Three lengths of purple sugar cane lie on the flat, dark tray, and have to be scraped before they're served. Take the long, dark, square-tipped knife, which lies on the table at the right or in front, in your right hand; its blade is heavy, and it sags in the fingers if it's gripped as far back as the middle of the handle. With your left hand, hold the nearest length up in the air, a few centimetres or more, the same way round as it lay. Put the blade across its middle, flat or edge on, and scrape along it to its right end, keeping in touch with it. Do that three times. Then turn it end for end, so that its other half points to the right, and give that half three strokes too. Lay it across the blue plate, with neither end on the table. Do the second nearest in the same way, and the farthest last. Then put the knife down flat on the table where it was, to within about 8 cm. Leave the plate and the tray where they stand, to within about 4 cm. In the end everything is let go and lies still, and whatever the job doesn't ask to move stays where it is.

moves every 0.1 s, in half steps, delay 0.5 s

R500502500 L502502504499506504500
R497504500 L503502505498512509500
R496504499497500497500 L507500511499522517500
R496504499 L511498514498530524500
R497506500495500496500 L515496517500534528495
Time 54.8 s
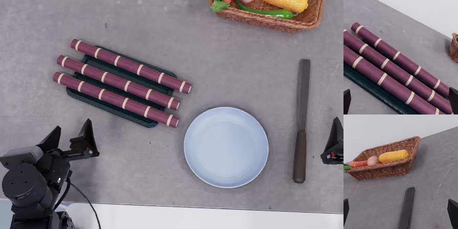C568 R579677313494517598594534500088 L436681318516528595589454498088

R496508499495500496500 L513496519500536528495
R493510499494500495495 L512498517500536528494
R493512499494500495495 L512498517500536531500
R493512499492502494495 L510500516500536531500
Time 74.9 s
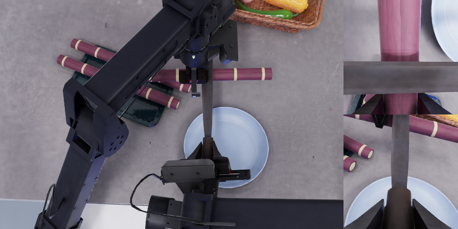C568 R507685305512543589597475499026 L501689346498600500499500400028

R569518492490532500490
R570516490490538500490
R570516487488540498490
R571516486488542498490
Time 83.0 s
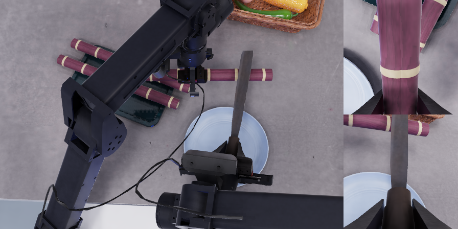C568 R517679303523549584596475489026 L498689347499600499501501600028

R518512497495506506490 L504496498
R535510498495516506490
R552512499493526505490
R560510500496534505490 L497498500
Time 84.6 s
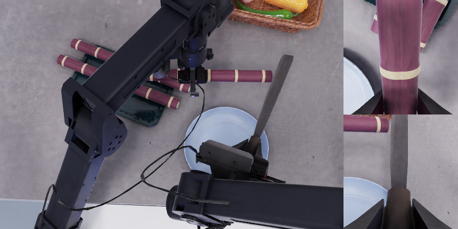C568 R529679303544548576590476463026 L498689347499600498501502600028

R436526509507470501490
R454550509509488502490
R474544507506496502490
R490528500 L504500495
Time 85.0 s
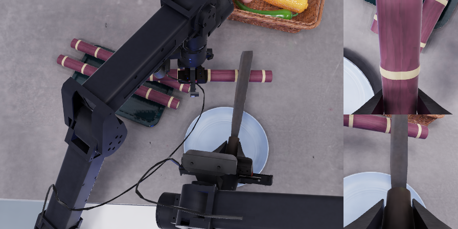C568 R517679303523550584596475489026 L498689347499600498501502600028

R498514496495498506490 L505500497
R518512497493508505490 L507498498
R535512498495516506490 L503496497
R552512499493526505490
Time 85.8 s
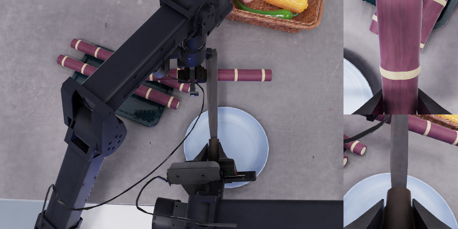C568 R513685304516544588596473496026 L499689347500600498501502600028

R555508496499536504490
R537508496497526503490
R515474497499512502490
R503440500
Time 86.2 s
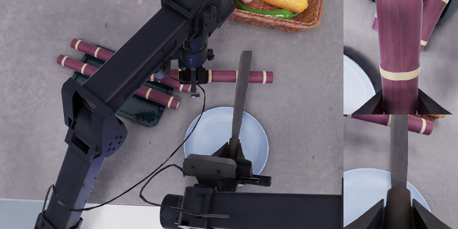C568 R524686304534545582593474476026 L499689347499600498502502600028

R504450501
R506480499
hold
hold
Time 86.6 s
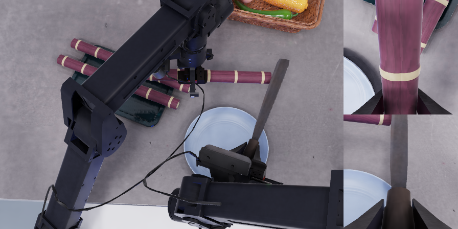C568 R530686303546547575589475461026 L498689347499600498501502600028

hold
R512500502 L502502494501498498490
R522498502501498498490 L506506487501494498490
R539494503500494500490 L512510479501488496490
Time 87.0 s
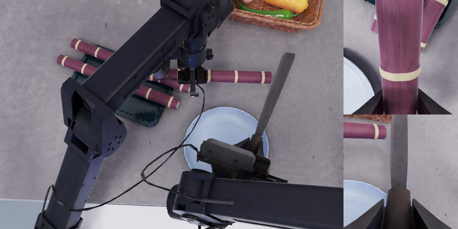C568 R531679303546547575589476461026 L498689347499600498501502600028

R550490505502490501490 L516514471502484494490
R557488506503490500490 L519516467501480493490
R556486507503488500490 L521516468502478491490
R556486507503488500490 L523516462502480491490
R555486509506488499490 L525516456502480491490
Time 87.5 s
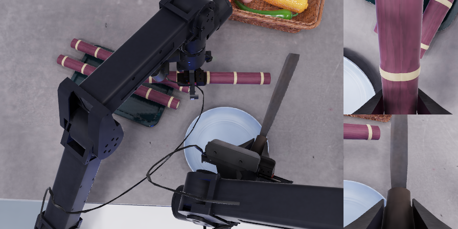C568 R535679303546548575589475462026 L498690345499600499498501600028

R552486509506488499490 L529514446502480491490
R552484509506488499490 L531514440499482492490
R538484510506490499490 L532512436499482492490
R525486510507492498490 L532512436501482493490
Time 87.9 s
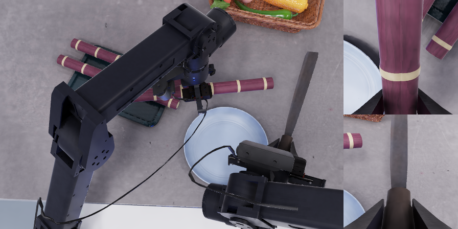C568 R548677302541549577591475467026 L500694337502600500486500599028

R507488511508494499490 L532512436501482493490
R498490509509496502490 L528514440501482493490
R494490511510498503490 L519510464501486496490
R494488511510500503490 L515518479501490496490
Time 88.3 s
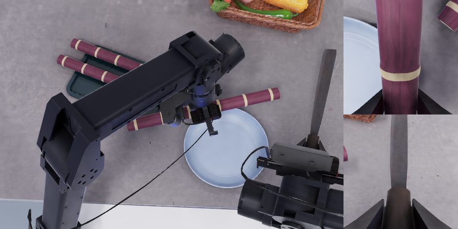C568 R560676302537550578593475472026 L505697325505600501476500597028

R492488509509500505490 L510528485501492496490
R492488509507500504490 L508528484500494497490
R494490508506500502490 L509522489
R496494505 L508520496
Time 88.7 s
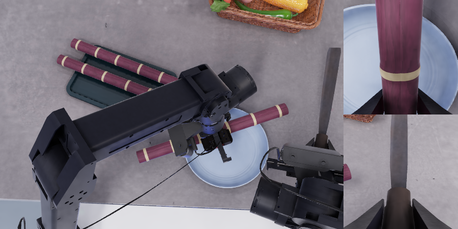C568 R562676302536550579593474475026 L510699313508600502468500595028

L504520498
L503522500
L503520500
L503516500
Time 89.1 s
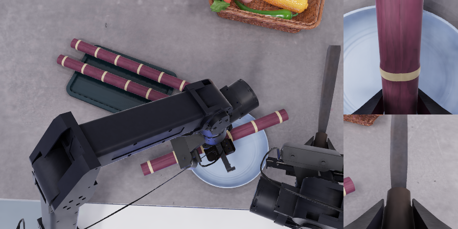C568 R561675303535548581593475474026 L511704311509600503464500593028

L501516498
L501518498
L501514498500500500514
L503508497500500500510
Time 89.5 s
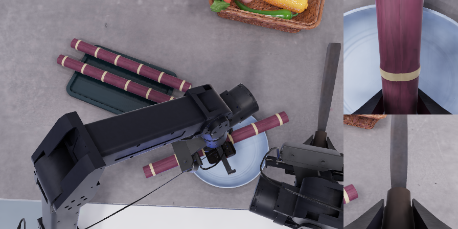C568 R561674303535547581593476474026 L511707311510599504464500593028

L501506498499500502508
L500504497
L500504497
L498506496
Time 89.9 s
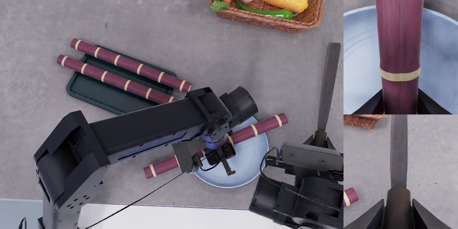C568 R561674303535547581593476474026 L511709311510599504464500593029

L498504496
hold
hold
hold
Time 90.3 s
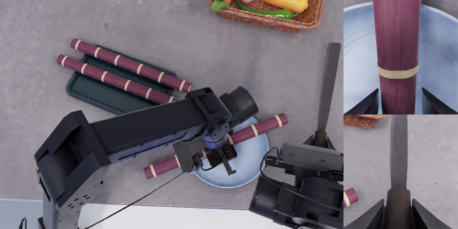C568 R561674303535547581593476474026 L511709311510599504464499593037

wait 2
L500484500
L502470501
L492450506
L484436510500504500500
L467446522500510500507
L452464530499516502507
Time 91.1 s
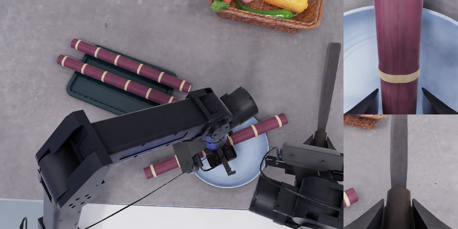C568 R561674303535547581593476474026 L511709311509600504464500593037

R493500499 L441484537499522504500
R484498500500502500490 L440492539500526503500
R472498500500504500490 L440498542500528503500
R466498498500506500490 L440500542500528503500
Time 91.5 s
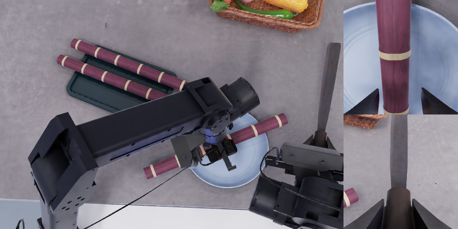C568 R561674303535547581593476474026 L509699313510599504465500594040

R463500498500508500490 L440500542500528503500
R464500497500508500490 L440500542500528503500
R463500495497508500490 L440498542502528504500
R464500494497508500490 L440498542502528504500
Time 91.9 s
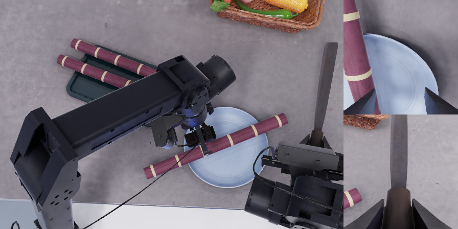C568 R557674304536547581593475473026 L498697321508600501477500597044

R465504492496508499490 L439500543502528504500
R468506489494510498490 L438502545502528504500
R468506489493510496490 L438502545502530504500
R470506489493510496490 L438502545502530504500
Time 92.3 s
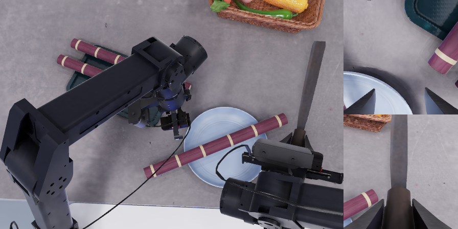C568 R548673305539545580592475469026 L486698330506600500492501600044

R470506489491510495490 L438502545502528504500
R472506487491510495490 L438502545502528504500
R482506488491510495490 L438500545501528506500
R493506486491508495490 L441502540502526507500
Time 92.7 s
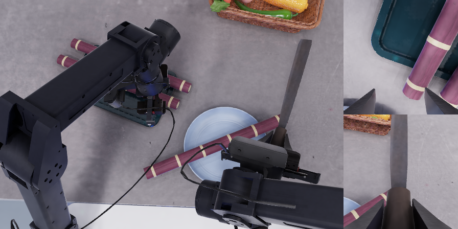C568 R539673305542544579591476466026 L475698338505600499507501600044

R504506488491508495490 L457502527503520505500
R510508488491506495490 L465500523502516504500
R513508487491506495490 L467500525502514504500
R513508487491504495490 L468500523502514504500
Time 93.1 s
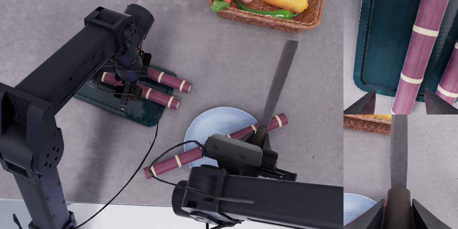C568 R531672305544544578590476463026 L464699347503600498523501597044

R513508487492504494490 L472500518502512504500
R513508487491504492490 L477500515502510504500
R512506489492504494490 L484500510502506504500
R508504494 L486500511502506504500
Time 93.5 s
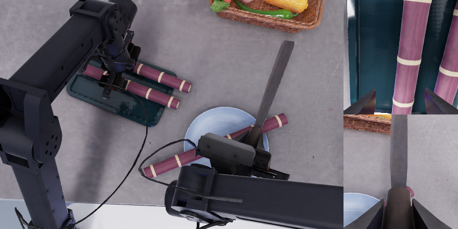C568 R530672305545545577589477462026 L457699352502600498532501595044

R503502497 L484500513502506504500
L480500512502506504500
L480500512502506504500
L483500512502506504500
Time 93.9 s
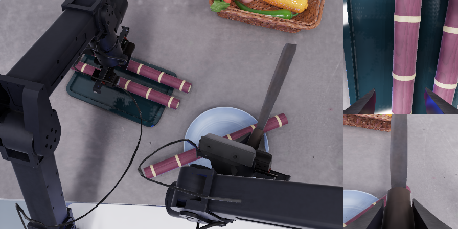C568 R531673304547546575588473461026 L454699354502600498537502593044

L488500508502504504500
L491500505
L493500505
L493500505
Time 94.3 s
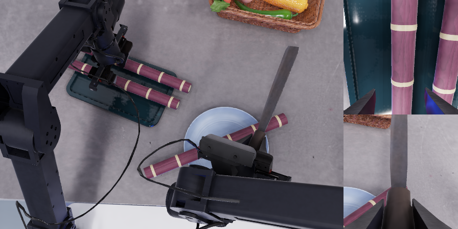C568 R531673303548546575588472461026 L452699356501600497539502592044

L493500505
L493500505
L495500506
L496500505
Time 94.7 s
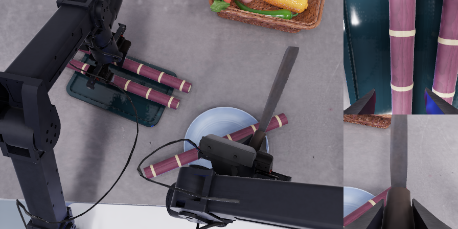C568 R531673303548546575588472461026 L451699356501600497540502591044

hold
hold
hold
hold
L499512502503500503500
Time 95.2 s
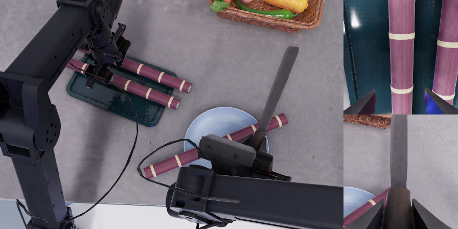C568 R531673303548546575588472461026 L451699357500600498541502591044

L496524502503500505500
L495538506505500507500
L496542507505500507500
L496540507
L501524506
L502520504
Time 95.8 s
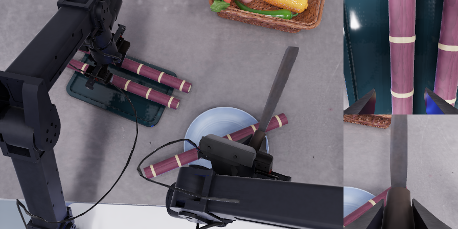C568 R531673303548546575588472461026 L450702357498600498541502591044

L500520503502498501500
L502522501
L502518501
L502516501
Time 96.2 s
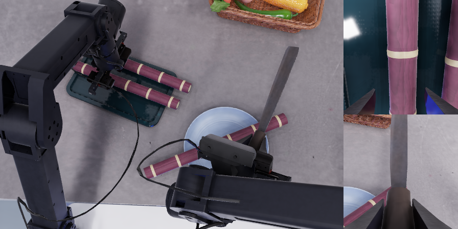C568 R531673303548546575588472461026 L449708358495600500541502591044

L499512502
L500512500
L502514501
L500510500499500502460
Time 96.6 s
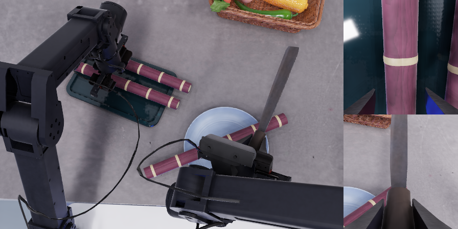C568 R531673303548546575588472461026 L449712358494600501541502591044

L500504500500500500460
L501500498500500500472
L503500500500500500473
L501500498500500500474
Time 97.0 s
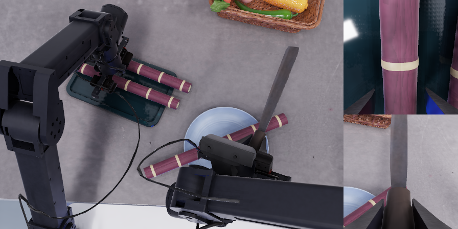C568 R531673303548546575588472461026 L449714358494600501541501591044

L501500498500498500473
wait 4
L507488498
L513476497
L527456496
L537440496
L546442491501494498490
L550452486500490500490
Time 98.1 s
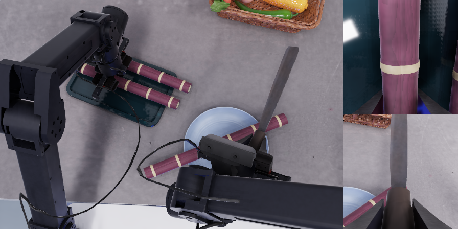C568 R531673303548546575588472461026 L449715358494600501541502591028

L557462484498486499490
L561468485500482497490
L561472485500480497490
L562476484497480497490
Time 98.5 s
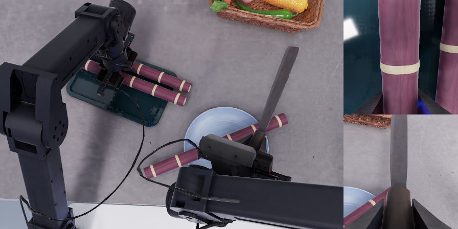C568 R531673303548546575588472461026 L455706357494600501540501592028

L564476482495480496490
L562476481497480495490
L562476481498480496490
L564476482497480497490
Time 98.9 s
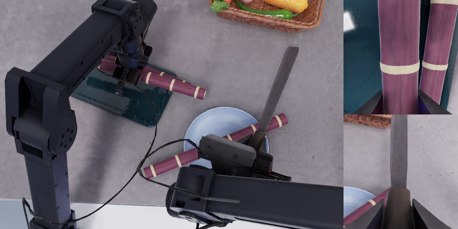C568 R531673303548546575588472461026 L467700355495600502531500595028

L561478483495482496490
L554480482495482496490
L538486485497486497490
L531488487497490497490
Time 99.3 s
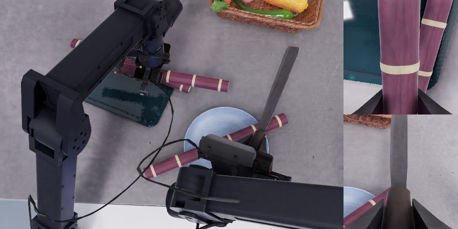C568 R531673303548546575588472461026 L479696352496600501520500598028

L527488489496490499490
L526488490496492499490
L523492488496494499490
L517494488496494499490
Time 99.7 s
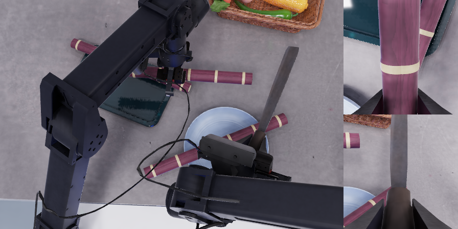C568 R531673303548546575588472461026 L490692350498600501511499599028

L509496492
L511496493
L514494493497498497490
L516494490497496497490
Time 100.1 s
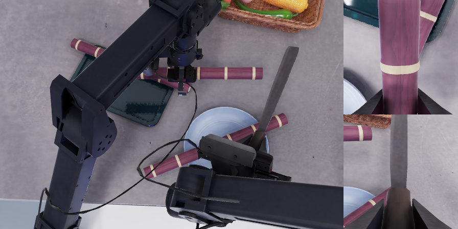C568 R531673303548546575588472461026 L494690349498600500505500600028

L516494490
L511496493
L505498494
L501500493
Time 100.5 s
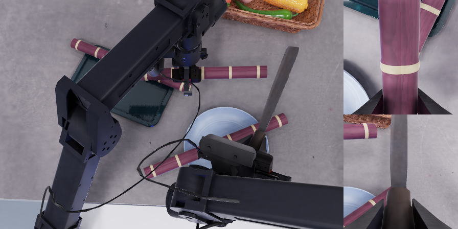C568 R531673303548546575588472461026 L496689348498600500503500600028

L501500496
L501498496
L501498496
hold
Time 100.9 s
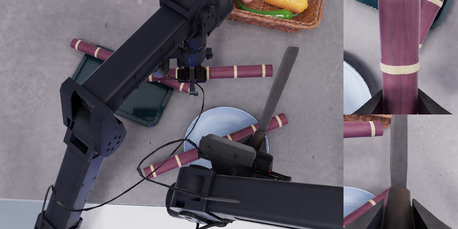C568 R531673303548546575588472461026 L498689348498600500502500600028

hold
hold
hold
R472506500500484503490
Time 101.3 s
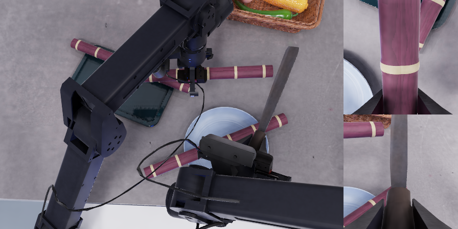C568 R531673303548546575588472461026 L498689347499600499502501600028

R443512503500468503490
R422514504502456504490
R417510510506454502490
R417508510507454504490
R414506510509454505490
R433524510509470505490
